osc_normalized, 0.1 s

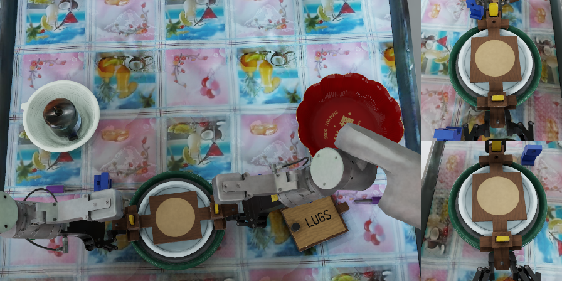R 317 -26 81, -7 61 -79, 99 11 0, 22. L 295 183 84, 7 -61 -79, -99 -11 0, 22. Camera 130 21 1089, 30 -1 -95, -3 -100 0

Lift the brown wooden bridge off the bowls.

[-0.003, 0.005, 0.032, 0.003, 0.003, 0.002, 1.00, -0.005, 0.004, 0.026, 0.002, 0.010, 0.000, 1.00]
